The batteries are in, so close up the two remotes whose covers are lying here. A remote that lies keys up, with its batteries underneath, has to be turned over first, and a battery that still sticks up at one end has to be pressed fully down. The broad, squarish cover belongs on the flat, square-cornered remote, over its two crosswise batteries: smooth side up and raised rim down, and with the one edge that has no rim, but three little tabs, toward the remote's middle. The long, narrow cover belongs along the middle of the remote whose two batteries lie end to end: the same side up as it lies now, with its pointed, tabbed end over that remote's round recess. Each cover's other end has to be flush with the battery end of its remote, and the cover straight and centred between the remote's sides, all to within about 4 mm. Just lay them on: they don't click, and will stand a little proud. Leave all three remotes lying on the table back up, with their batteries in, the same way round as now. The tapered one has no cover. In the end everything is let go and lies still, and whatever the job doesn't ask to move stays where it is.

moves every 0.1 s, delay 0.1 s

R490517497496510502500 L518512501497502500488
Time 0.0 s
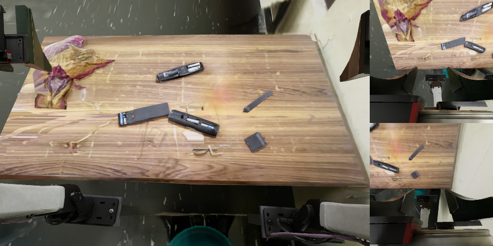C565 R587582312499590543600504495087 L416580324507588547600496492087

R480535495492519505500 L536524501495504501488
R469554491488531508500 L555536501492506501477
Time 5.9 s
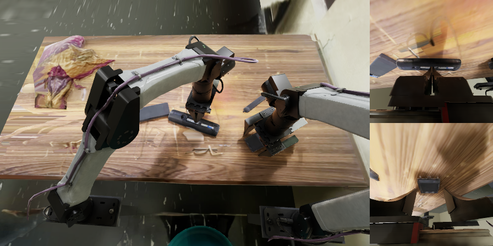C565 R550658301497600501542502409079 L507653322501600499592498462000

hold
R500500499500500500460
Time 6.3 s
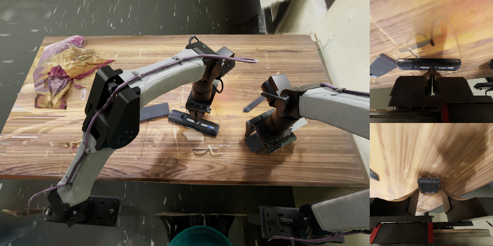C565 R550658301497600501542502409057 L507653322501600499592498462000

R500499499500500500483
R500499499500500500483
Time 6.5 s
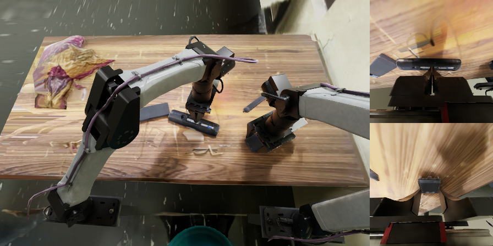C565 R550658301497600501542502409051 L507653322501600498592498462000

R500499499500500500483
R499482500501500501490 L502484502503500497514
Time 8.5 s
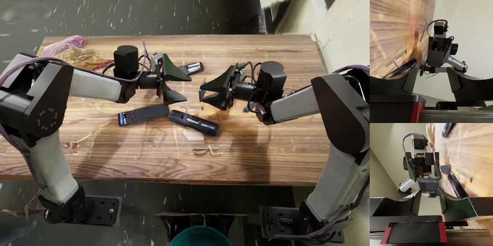C565 R506629337406509533504599485051 L497624342598516510515402516086

R495472497514494506490 L490459498517506485500
R496479499510495504490 L493464496517504490500
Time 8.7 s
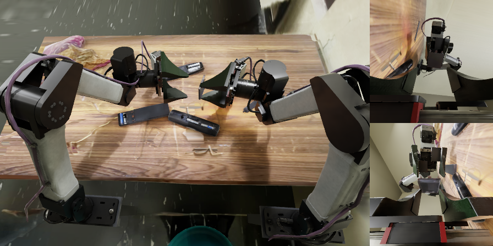C565 R505625337405504531502600491051 L496621343599507508506401515086

R496481501509496504490 L493471497515503493500
R496484501508497503490 L493475498514502494500
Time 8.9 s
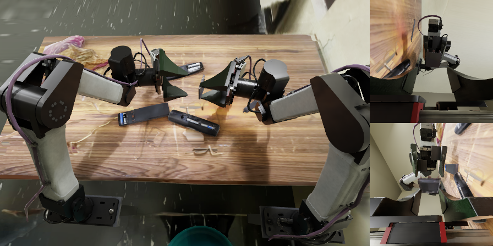C565 R505624337404502529500600493051 L496619343600504507503401513086

R497490501506498502490 L493478499513501495500
R498496500 L494481499512500496500
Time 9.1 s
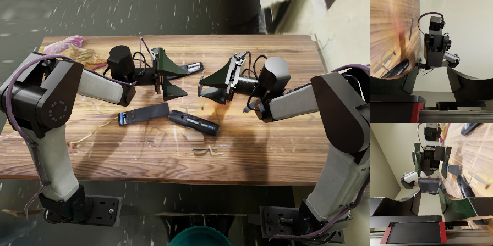C565 R504621337404499528499600498051 L496618342600502505501401511086

L496484500510500497500
R500502501 L498485500509500498500
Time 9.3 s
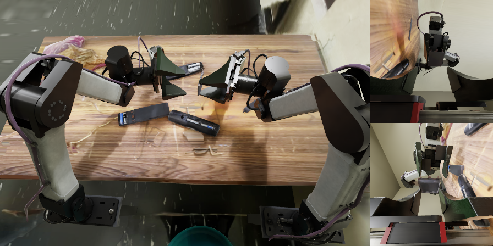C565 R504620337404498527498600500051 L495617342600501505500400508086

R500503501 L500486500507500498500
R500503501 L500488501506500499500
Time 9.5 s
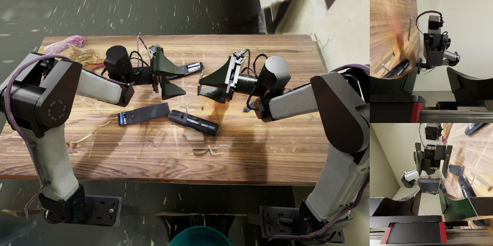C565 R504620337404498527498600500051 L494616342600500505499400506086

R500502501 L500490501504499499500
L500494501
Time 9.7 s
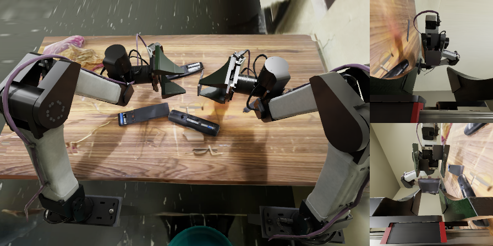C565 R504620337404498527498600500051 L494614342600499505498400503086

L500498501
L500501501
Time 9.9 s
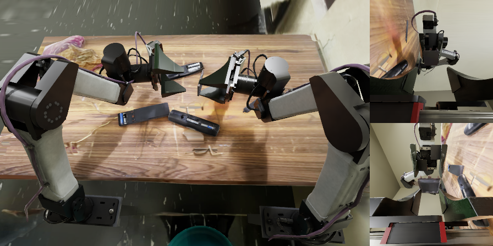C565 R504620337404498527498600500051 L494613341600498505498400501086

L500502501
L500502501
L500502501
L500502501
L500502501
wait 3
L511505502
L523508504
L532507505
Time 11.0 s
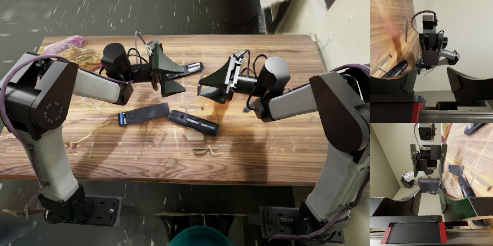C565 R504620337404498527498600500051 L494613342600498506498400501086

L539507506
L537509506
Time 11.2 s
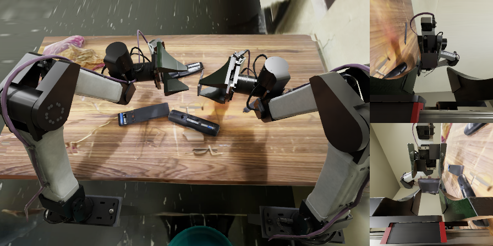C565 R504620337404498527498600500051 L498611342600497506497400499086

L531512506497499502500
L520514507497498502500
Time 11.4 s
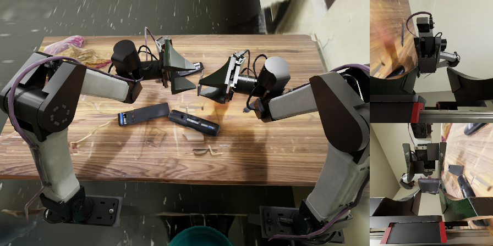C565 R504620337404498527498600500051 L503610342600496505496400498086

L513514506497499502500
L509515505497499502500
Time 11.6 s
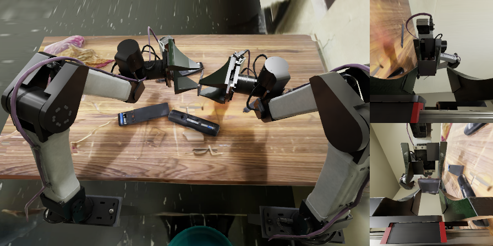C565 R504620337404498527498600500051 L505610342600497506497400498086

L509514504497500502500
L509514504497500501500
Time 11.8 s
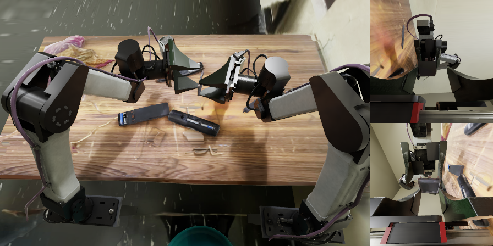C565 R504620337404499527498600499051 L505610342600497507497400498086

L509513503
L508512502
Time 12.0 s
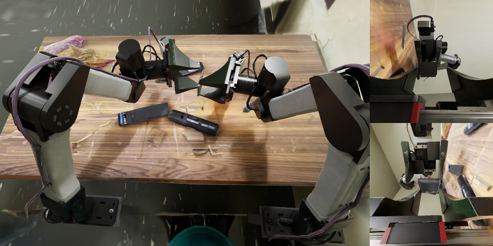C565 R504620337404499527498600499051 L506611343600498507498400499086

L505507499
L502501500
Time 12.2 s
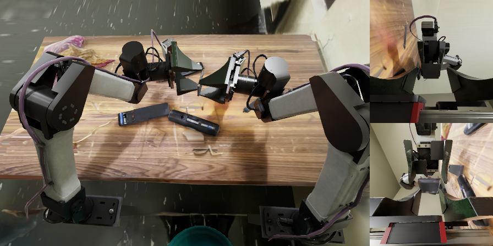C565 R504620337404499527498600499051 L507614343600498507498400501086

hold
hold
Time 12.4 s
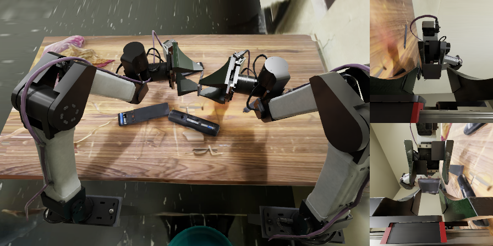C565 R504620337404499527498600499051 L507614343600498507498400501086

hold
hold
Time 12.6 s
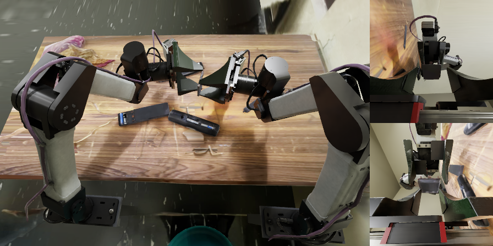C565 R504620337404499527498600499051 L507614343600498507498400500086

hold
L500500500500500500460
L500500500500500500460
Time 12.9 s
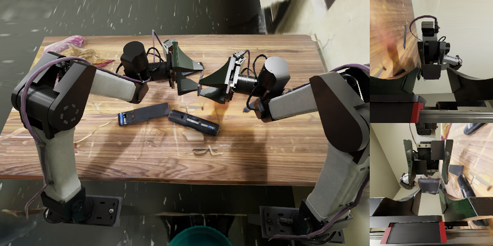C565 R504620337404499527498600499051 L507614343600498507498400500078

L500501500500500500463
L500499499500501500481
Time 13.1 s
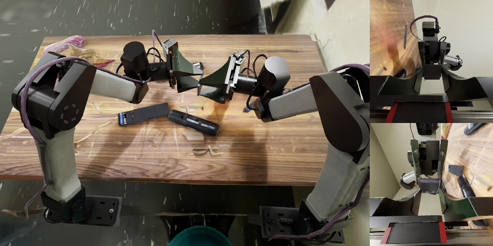C565 R504620337404498527498600500051 L507614343600498507498400500052

L500499500500501500482
L500499500500501500482
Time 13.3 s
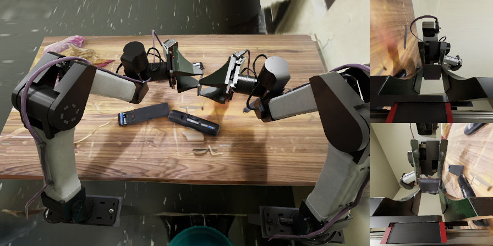C565 R504620337404498527498600500051 L507614343600498507498400500052

R500500500499500500528
R500500500499500500529
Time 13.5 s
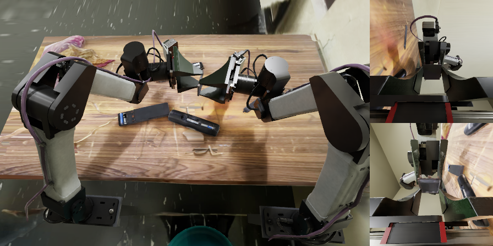C565 R504620337404498527498600499053 L507614343600498507498400500052

R500500500500500500523
L499502499
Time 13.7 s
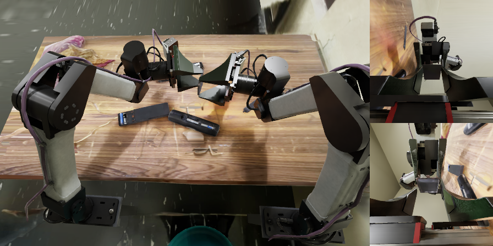C565 R504620337404499527498600499078 L507613344600498507498400500052

L499502499
L499502499
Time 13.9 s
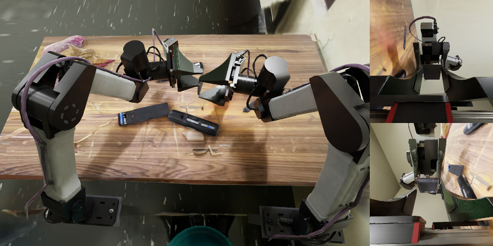C565 R504620337404499527498600499079 L507613344600498507498400500052

L499502499
R517500495 L499502499
R533500491 L499502499
R550502489510504490482 L483502497503498504490
R562500489521507481482 L468503494507496507490
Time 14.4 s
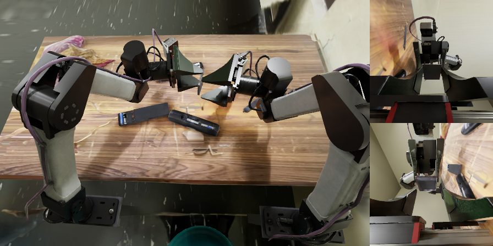C565 R508622337404500528500600497075 L507614344600498507498400500052

R554495493535507469479 L452504488520492517490
R542498496543506460490 L441495488534488525490
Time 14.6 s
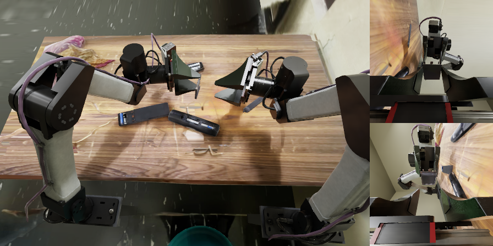C565 R519622337407506535509599507060 L504618342600504508504400502052

R534515497541501452487 L440491487544491533490
R534526503537498446493 L441500486547495540490
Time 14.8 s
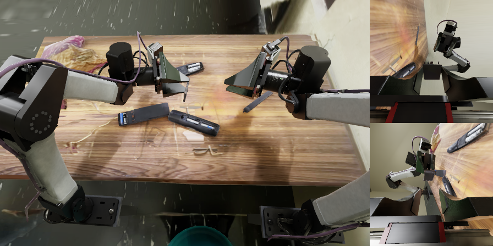C565 R524619337410515540528592528051 L495616340598513516515402488052

R536529505534492441495 L441520485541501547490
R538528503532487438500 L438537481535506552490
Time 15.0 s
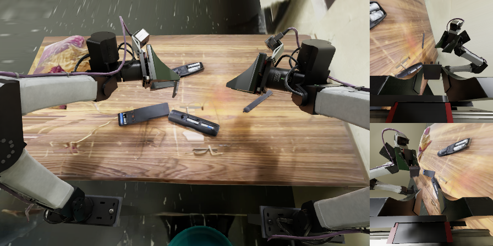C565 R529621339415529544549576543045 L488613339594523524531412465052

R538527499528478438500 L436542479529514554490
R536526495525471439500 L436534480528521555490
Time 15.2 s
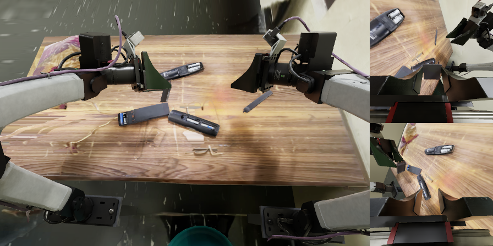C565 R534624342424546546565551556045 L481620336587541527549428452052

R536525494520464441500 L437526482526530552490
R537530494515460442500 L437523480523536550490
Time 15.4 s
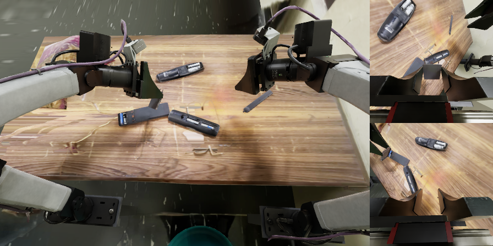C565 R538625344434561544568523570045 L473627334577559525560448439052

R537536493508455445500 L437523479517542547490
R537536492505452447500 L438525479512545545490
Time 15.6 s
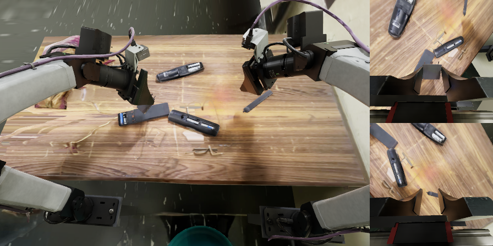C565 R542628345445574539557499582045 L465632331566572521558469425052

R537532492501447451500 L444525481507543540490
R535528492498444455500 L450525481504540535490
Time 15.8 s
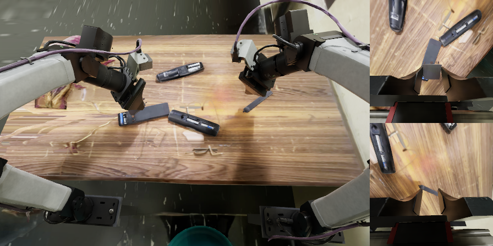C565 R546634346457585530534485593045 L457636330553583515546486412052

R534525493494441459500 L464515484501528524490
R533524491491440461500 L477505490501518515490
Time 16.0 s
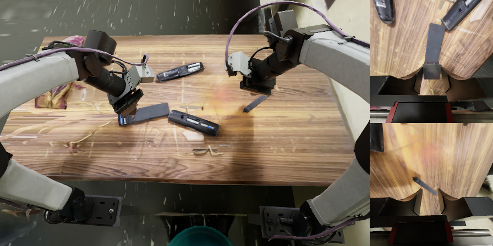C565 R549638347470593521505480598045 L450640328542590509532494406052

R529520489489446466500 L487499494501510508490
R526517488489452470500 L492498496500507505490
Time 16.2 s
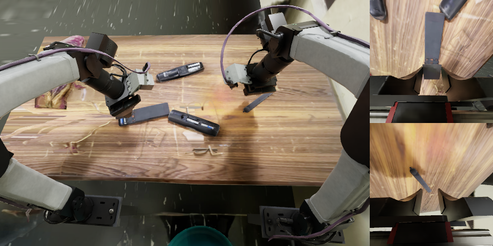C565 R553642348483598512476484596045 L446642327537593507525497403052

R519510488491467479500 L494497496500505503490
R514504488493480487500 L495497496499503502490
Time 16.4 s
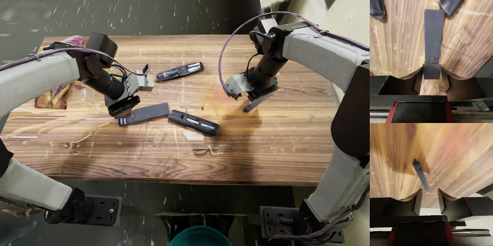C565 R555644348494600506454492588045 L446642327535593506523498403052

R510501489494490493500 L496498497
R507500489495494495500 L498498498
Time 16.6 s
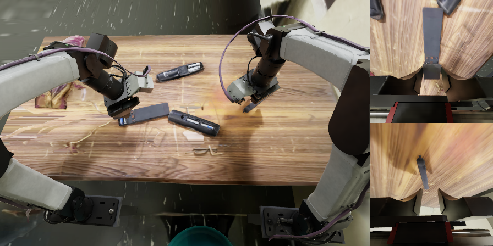C565 R556645348498600505445495584045 L445642326534594505521498402052

R506500489495497496500 L499498499
R506500489495498497500
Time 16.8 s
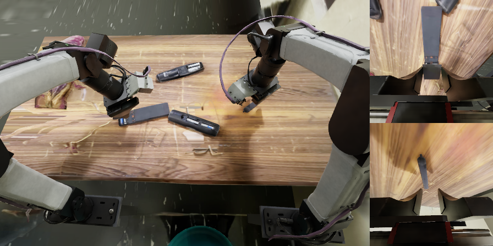C565 R556645347500600505443496582045 L445641326534594504520497402052

R504500490495499498500
R503500493496499499500
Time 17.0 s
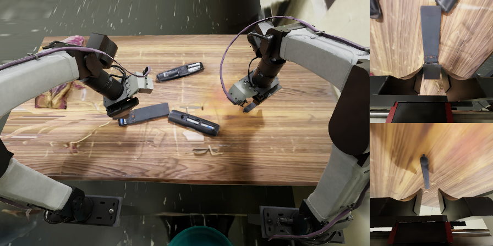C565 R557645346501600503442498582045 L445641325534594504520497402052

R502500496
R501501498
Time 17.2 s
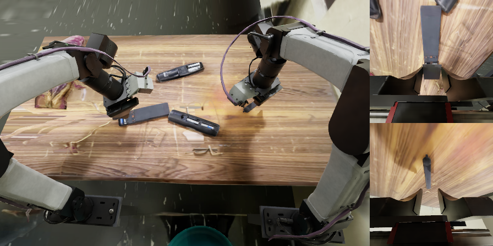C565 R557645345501600501442500581045 L445641325534594504520497402052

R501502499
hold
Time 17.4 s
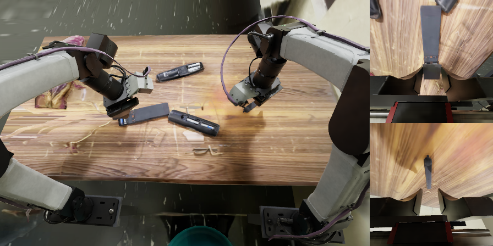C565 R557645345502600500442501581045 L445641325534594504520497402052

hold
hold
hold
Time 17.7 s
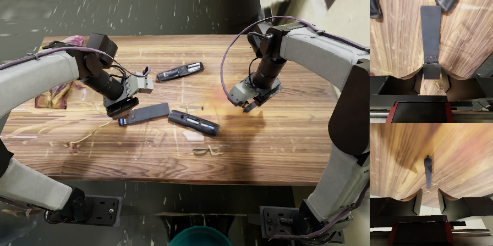C565 R558645345502600500442501581045 L445641325534594504520497402052

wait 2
R499514500 L500511501
R499528499501501500500 L500524502501500500490
R499537499 L500531502
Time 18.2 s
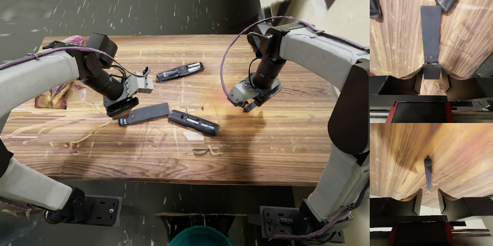C565 R558646345502600500442501581045 L445642326534594504520497402052

R500540498 L499537499
R499529503 L499533500
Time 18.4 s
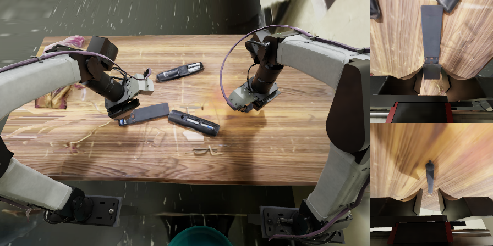C565 R558652343502600498442503581045 L445645326534594505520498402052

R498519505504501500500 L500527500
R498510506504501500500 L500520500
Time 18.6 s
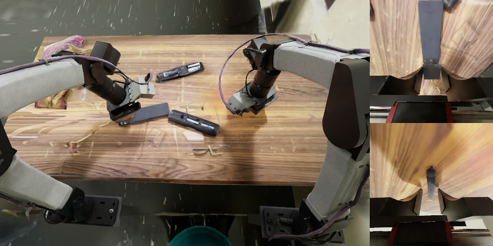C565 R558656343502600497442503581045 L445648326534594505520498402052

R499508503 L499516499
R499507500 L499515497
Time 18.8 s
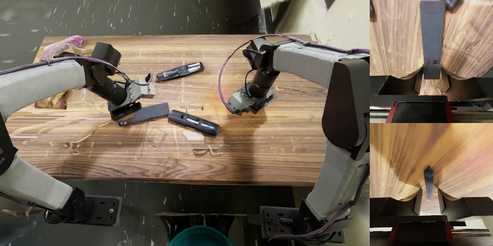C565 R558657344502600499442502581045 L445649326534594506520499402052

R500507499 L498515495
R500507498 L498515494
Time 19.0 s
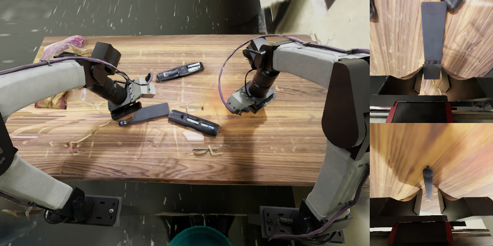C565 R558657345502600500442501581045 L445649327534594507520500402052

R500507498 L498515494
R500505498 L498513495
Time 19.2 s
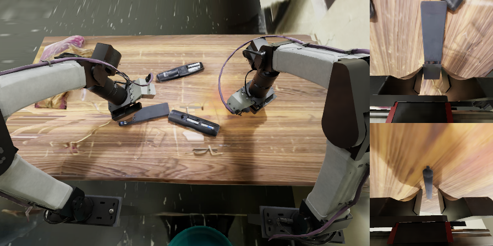C565 R558657344502600500442501581045 L445650326534594506520499402052

R499503500 L499507498
hold
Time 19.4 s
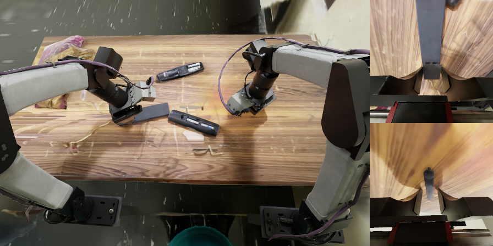C565 R558658344502600500442501581045 L445652325534594504520497402052

hold
hold
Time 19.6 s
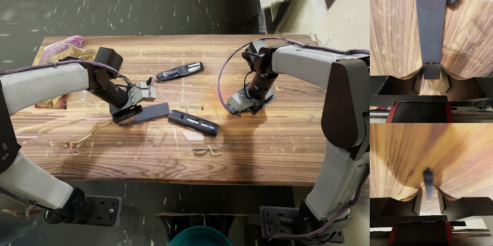C565 R558658344503600500442501582045 L445653326534594504520497402052

hold
hold
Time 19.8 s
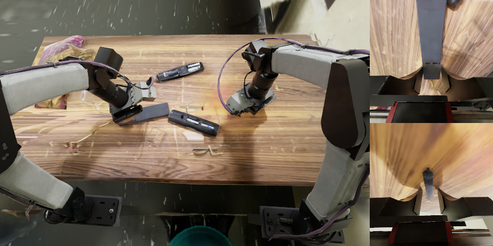C565 R558658344503600501442501582045 L445653326534594505520497402052

hold
L499500500
R500501499500500501462 L499500501500500500524
R500501499500500500462 L500500501500500500524
